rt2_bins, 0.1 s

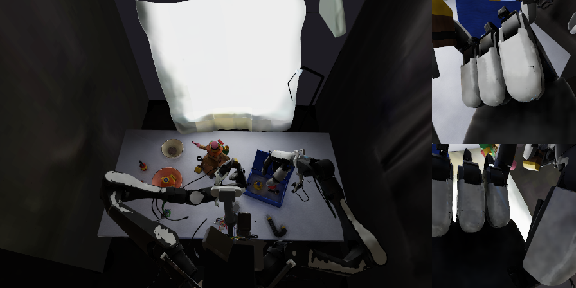R 307 -169 257, -37 82 -44, -89 -19 41, 44, tips 32 109 76, 35 39 81, 22 77 10, 38 76 -3, 52 74 -17. L 372 -33 246, 95 0 -30, -11 -93 -35, 26, tips 33 -94 73, 33 -42 76, 21 -71 12, 36 -70 -1, 51 -70 -13. Camera -127 9 1200, 53 3 -85, 4 -100 -2

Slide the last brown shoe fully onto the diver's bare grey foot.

0 128 128 128 128 128 128 119 128 128 128 128 128 128 128 128 128 128 128 128 128 128 128 129 127 130 125 125 130 255 128 128 128 128 128 128 128 128 128 128 128 128 128 128 128
